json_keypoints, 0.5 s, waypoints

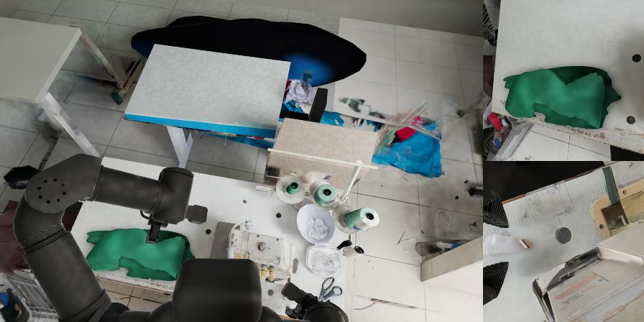R 123 -245 26, 17 26 -95, 85 -53 0, 44. L 324 255 372, 4 39 -92, -100 4 -2, 95. Camera 31 -49 1401, 46 2 -89, 4 -100 0
{"right": {"points": [103.1, -276.7, 140.4, 96.0, -228.2, 26.3, 150.0, -262.3, 26.4]}, "left": {"points": [319.2, 208.6, 482.7, 266.7, 257.8, 370.9, 381.1, 252.8, 373.6]}}

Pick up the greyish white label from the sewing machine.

{"right": {"points": [105.3, -272.6, 119.3, 98.6, -224.1, 5.4, 151.5, -258.3, 5.1]}, "left": {"points": [319.2, 208.6, 482.7, 266.7, 257.8, 370.8, 381.2, 252.8, 373.6]}}
